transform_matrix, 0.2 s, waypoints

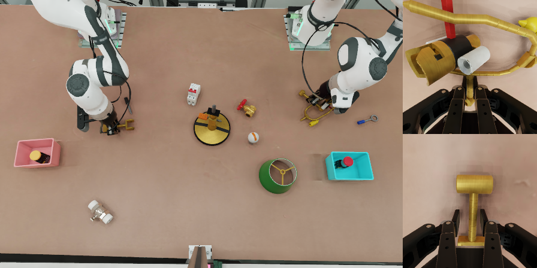R 496 -367 16, 1 0 -100, -99 -17 -1, 34. L 350 482 17, -19 -19 -96, 72 -70 0, 13. Camera 889 6 1027, -34 -1 -94, -1 100 0
right matrix: 0.172 -0.985 0.005 0.496 -0.985 -0.172 0.002 -0.367 -0.001 -0.005 -1.000 0.016; gripper: 0.034
left matrix: 0.672 0.716 -0.189 0.350 0.689 -0.698 -0.193 0.482 -0.271 -0.001 -0.963 0.017; gripper: 0.013

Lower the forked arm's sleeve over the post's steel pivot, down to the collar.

right matrix: 0.172 -0.985 0.006 0.494 -0.985 -0.172 0.002 -0.368 -0.001 -0.006 -1.000 0.016
left matrix: 0.673 0.715 -0.188 0.342 0.688 -0.699 -0.194 0.490 -0.270 0.001 -0.963 0.017; gripper: 0.000
